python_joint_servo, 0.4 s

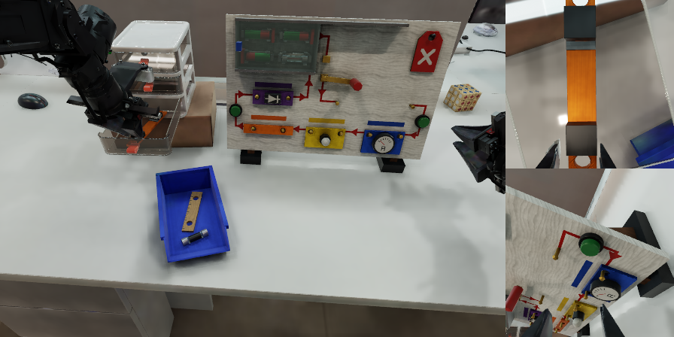R joints -15 95 40 39 -37 55, 444 -319 148, 90 37 -23, -4 -46 -89, 33. L joints 0 110 96 -52 4 11, 459 286 124, 37 -8 -93, -21 -98 0, 27. Camera -30 33 483, 74 3 -67, 5 -100 1
right.servo_j([-0.261, 1.650, 0.695, 0.680, -0.649, 0.966])
right.gripper.move(0.033)
left.servo_j([-0.002, 1.925, 1.682, -0.907, 0.074, 0.198])
left.gripper.move(0.027)

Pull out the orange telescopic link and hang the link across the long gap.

right.gripper.move(0.034)
left.servo_j([-0.003, 1.941, 1.669, -0.869, 0.082, 0.192])
